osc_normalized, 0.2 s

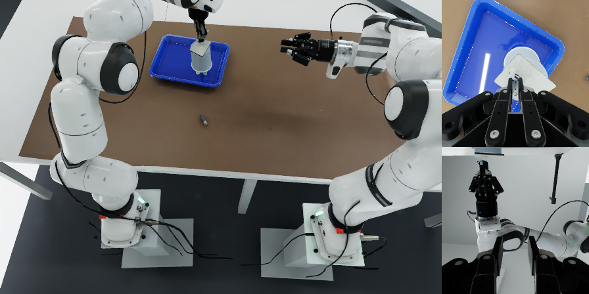R 495 -154 309, 9 100 0, -100 9 -1, 30. L 624 157 200, 0 -1 -100, -94 -35 0, 10. Camera -293 27 1073, 44 2 -90, 6 -100 1

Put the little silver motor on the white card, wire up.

[0.000, 0.000, 0.000, 0.000, 0.000, 0.000, 0.31, 0.000, 0.001, 0.002, 0.000, 0.000, 0.000, 1.00]
